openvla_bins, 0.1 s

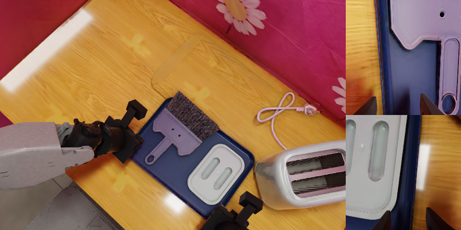R 130 237 731, 13 -23 96, 84 54 2, 31. L -100 61 784, 40 3 92, 73 60 -33, 37. Camera 819, 0 -27 -96

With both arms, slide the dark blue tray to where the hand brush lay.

127 132 128 127 126 127 90 127 128 128 128 128 128 107
